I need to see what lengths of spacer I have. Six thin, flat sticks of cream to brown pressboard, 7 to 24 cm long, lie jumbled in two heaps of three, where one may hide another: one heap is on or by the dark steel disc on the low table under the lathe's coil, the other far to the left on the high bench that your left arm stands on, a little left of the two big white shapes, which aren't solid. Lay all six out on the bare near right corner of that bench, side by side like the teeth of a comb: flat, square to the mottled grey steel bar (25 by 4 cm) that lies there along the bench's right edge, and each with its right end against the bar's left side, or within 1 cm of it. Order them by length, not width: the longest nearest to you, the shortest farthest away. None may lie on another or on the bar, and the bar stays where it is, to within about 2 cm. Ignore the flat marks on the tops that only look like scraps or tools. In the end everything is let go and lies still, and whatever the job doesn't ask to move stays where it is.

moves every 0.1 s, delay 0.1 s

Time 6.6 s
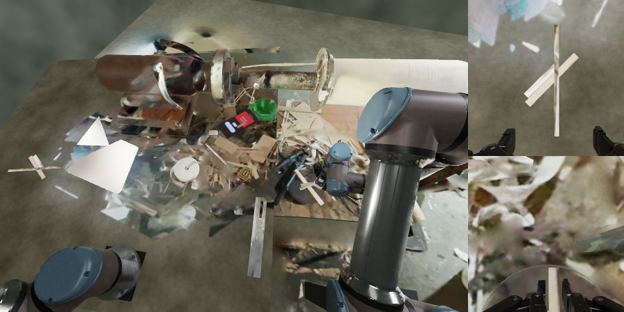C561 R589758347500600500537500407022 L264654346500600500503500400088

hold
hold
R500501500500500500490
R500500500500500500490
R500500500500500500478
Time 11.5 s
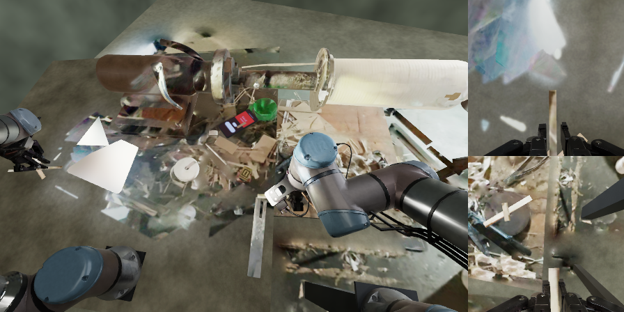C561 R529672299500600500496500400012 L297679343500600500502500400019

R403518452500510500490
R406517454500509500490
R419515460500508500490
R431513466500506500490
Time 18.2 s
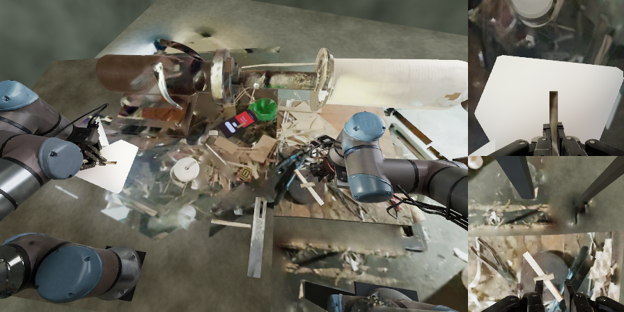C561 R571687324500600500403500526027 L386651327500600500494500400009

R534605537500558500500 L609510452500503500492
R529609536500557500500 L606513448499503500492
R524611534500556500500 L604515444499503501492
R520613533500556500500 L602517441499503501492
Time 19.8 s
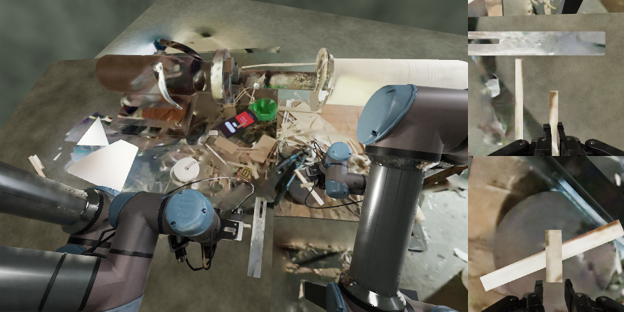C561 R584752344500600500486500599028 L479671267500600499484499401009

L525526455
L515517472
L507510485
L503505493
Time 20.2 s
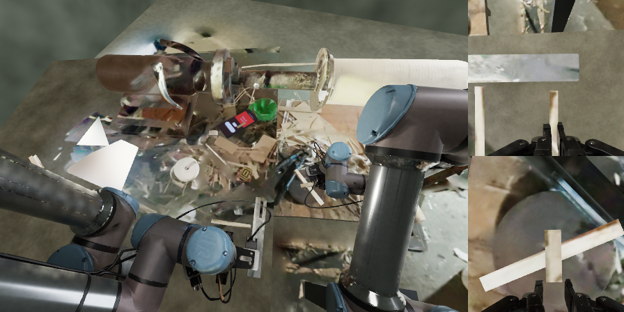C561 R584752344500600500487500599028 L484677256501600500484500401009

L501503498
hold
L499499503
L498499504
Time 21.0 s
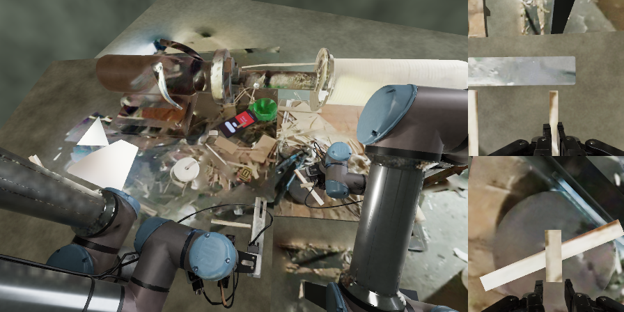C561 R584752344500600500486500599028 L485678256500600500484501401009

hold
hold
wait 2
R499507500500499500500 L500507496
R497514500500498500500 L500514493499499500492
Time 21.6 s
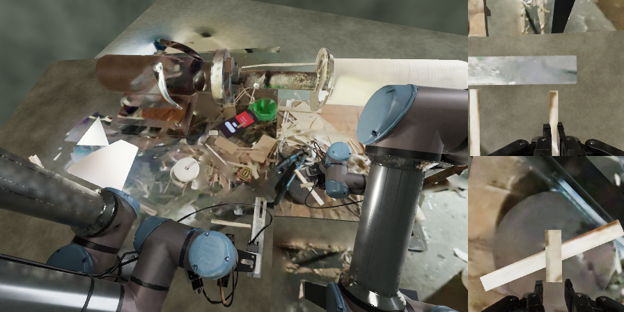C561 R584752344500600500486500599028 L485678256501600500484500401009

R497517500 L500517493
R498518500 L500517495
R499515500 L500514497
R499512500 L500511498
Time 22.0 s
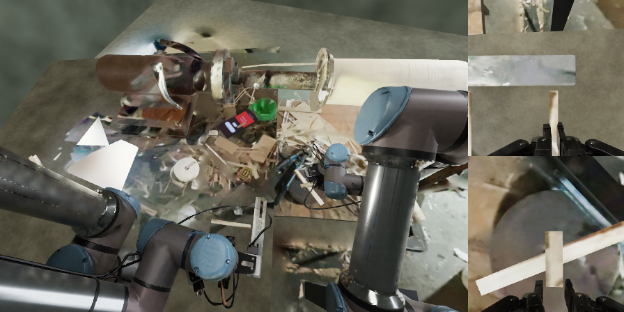C561 R584756344500600500485500599028 L485682255501600500484500401009

R500509500 L500508499
R500506500 L500505499
R500504500 L500503499
R500503500 L500502499
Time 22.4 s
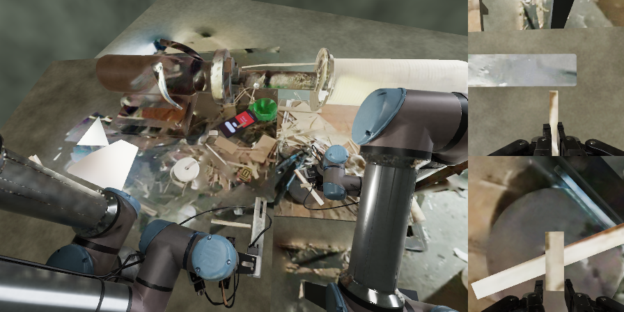C561 R583757344500600500485500599028 L485684254501600500485500401009

R500502500 L499502499500500501514
L499501499500500501511
R500501500500499500492 L499501500500500501511
R500501500500500500492 L500500500500500500511
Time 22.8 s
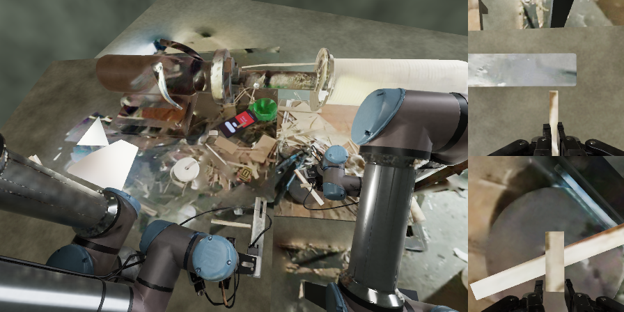C561 R583758344500600500484500599028 L485684254500600500485500401016

R500500500500500500472
R500500500500500500472 L501498500
R500497500500500500477 L501495500
R500495500500500500479 L501492500
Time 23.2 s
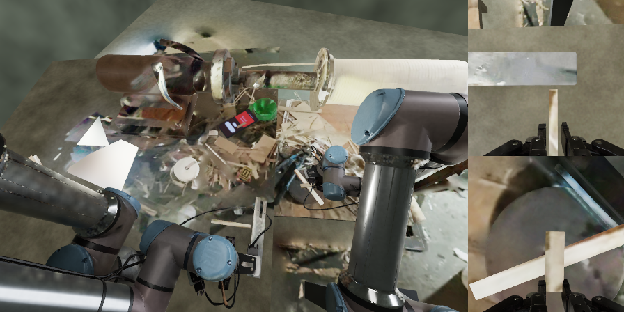C561 R583758344500600500484500599021 L484684254500600500485500401020

R500489500500500500480 L501486500
R500483500500500500480 L501482500
R500479500 L500481500
R500478500 L500481501
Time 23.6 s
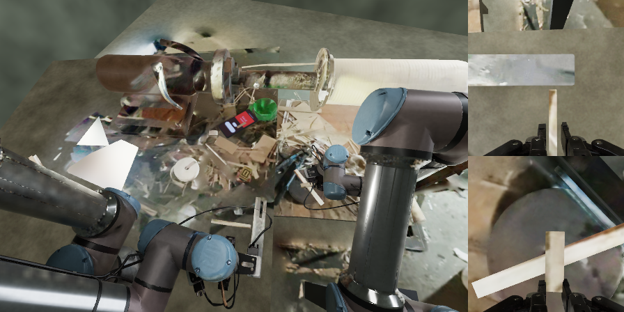C561 R583756344500600500484500599021 L485681254500600500485500401020

R500483500 L500486501
R500488500 L500490501
R500492500 L500494501
R500495500 L500497500
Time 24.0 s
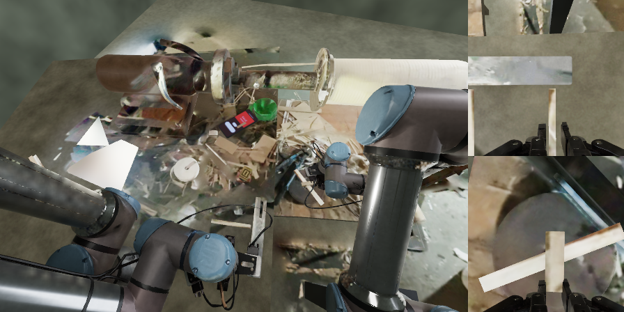C561 R583752344500600500484500599021 L485678254500600500485500401020

R500497500
hold
hold
hold
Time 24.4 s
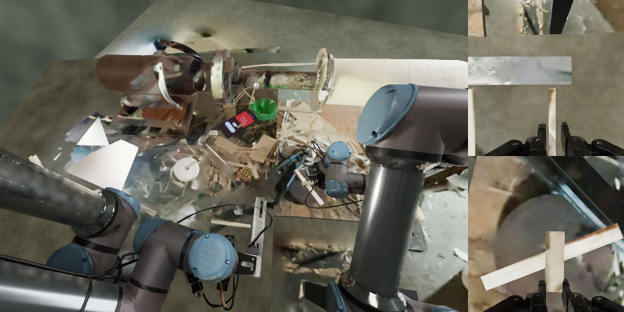C561 R583751344500600500484500599021 L485677254500600500485500401020

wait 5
R500490498500495500490 L496495510
R499478495500489500490 L491490519500501500500
R498455491500479500490 L482481536500503500500
R497435487500470500490 L473474550500505500500
R494416483500461500490 L459468563500506501500
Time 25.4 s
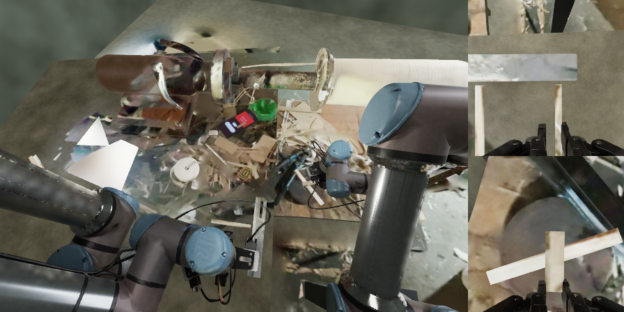C561 R583745343500600500473500596021 L482674260500600500483500401020

R491402479500454500490 L448464573500507501500
R487393476500450500490 L434465575500508501500
R484388474500447500490 L424467575500509500500
R480387473500446500490 L415472570500509500500
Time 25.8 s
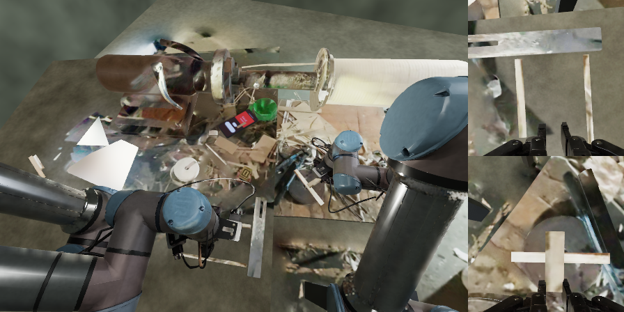C561 R581721338500600500439500579021 L470665277500600500477500403020

R477386471500446500490 L408476566500509500500
R471388470500444500490 L404480562500509500500
R465390468500442500490 L401482559500509500500
R452399466500439500490 L399484557500509500500
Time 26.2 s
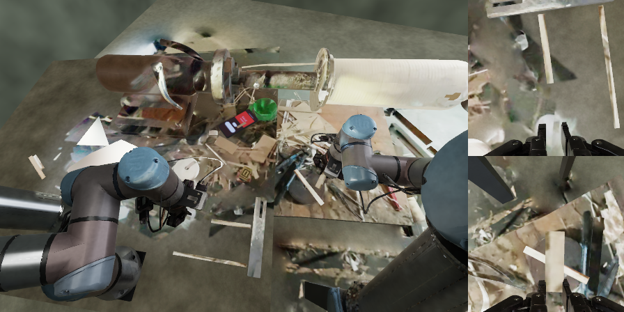C561 R575694332500600500410500544021 L449659294500600500470500405020

R440407464500436500490 L398484556499509500500
R424425463501435500490 L398485555499509501500
R412440462501434500490 L398485554499508500500
R401461463501436500490 L397485551500508500500
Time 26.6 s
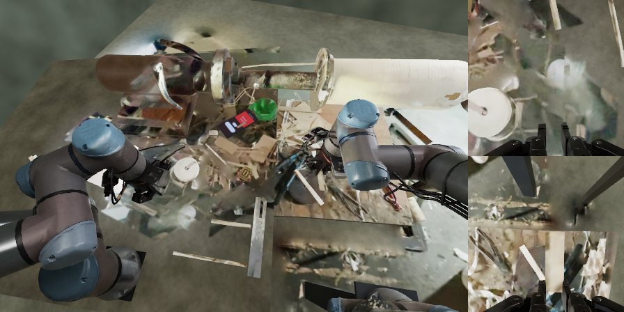C561 R559673324500600500400500492021 L425656309500600500463500407020

R394477464500438500490 L395487548500508500500
R390491465500441500490 L392489543500509500500
R388499466500443500490 L390491539500509500500
R387507466500444500490 L388493534500509500500
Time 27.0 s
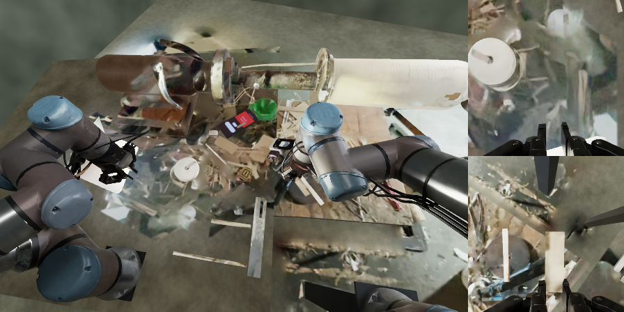C561 R533668316500600500417500444021 L400653321500600500457500410020

R386511467500444500490 L386495530500509500500
R391518468500446500490 L385498523500509500500
R396525470500448500490 L384500519500509500500
R411528474500455500490 L383504513500509500500
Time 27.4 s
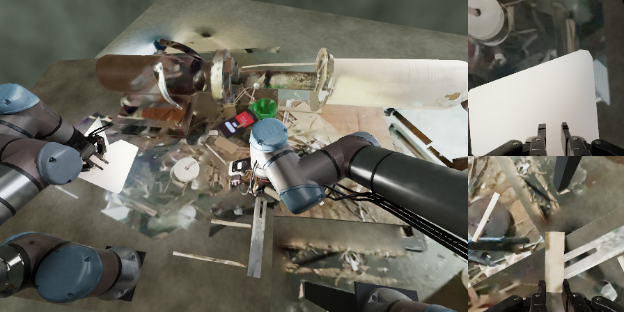C561 R506671309500600499451499413021 L373652329500600500450500413020

R426530477501461500490 L382507510500509500500
R449523484501473500490 L382513508500509500500
R468515490501483500490 L383518506500509500500
R483508494500490500490 L385526506500509500500
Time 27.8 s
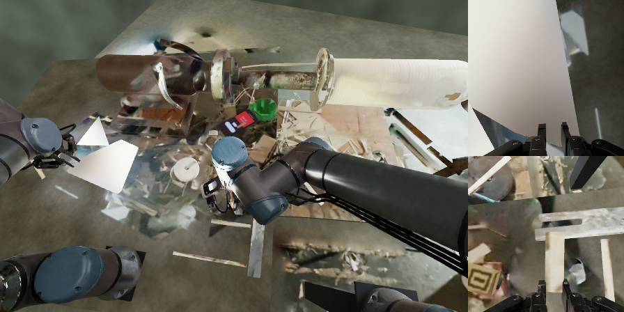C561 R490678304500600500479500402021 L345653332500600500444500417020

R492504497500495500490 L386532506500509500500
R497501499 L389540506500509500500
L391546506500509500500
L398551506500508500500
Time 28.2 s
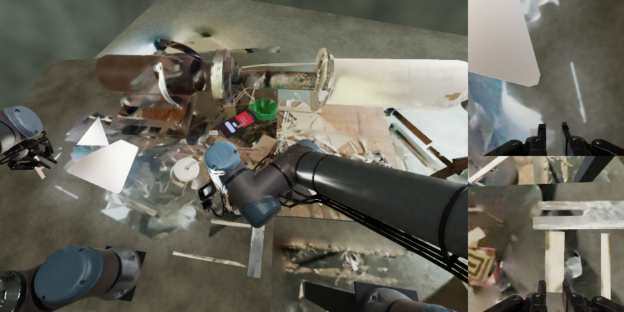C561 R488679304500600500483500401021 L318661334500600500438500422020

L404554506500508500500
L419550505500507500500
L432546504500506500500
L453533503500504500500
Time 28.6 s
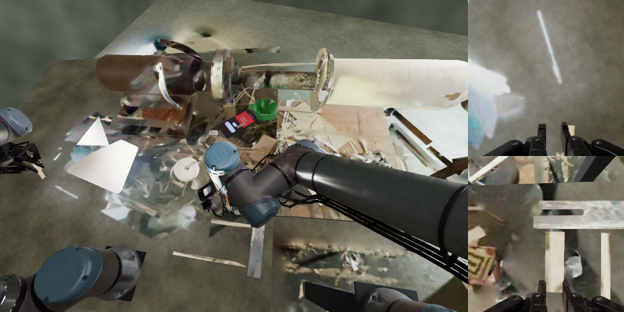C561 R488679304500600500484500401021 L296673336500600500433500426020

L470522502
L484512501
L492507500
L496503500
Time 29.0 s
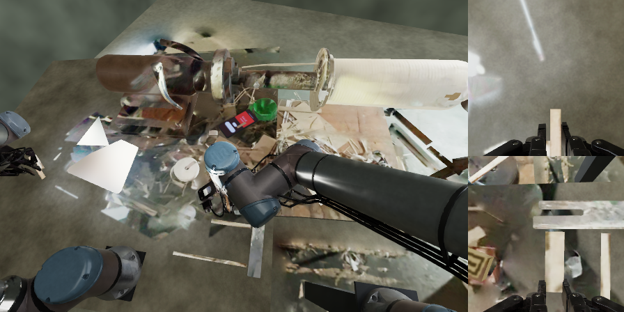C561 R488679304500600500484500401021 L289678336500600500431500427020

L498502500
hold
hold
hold
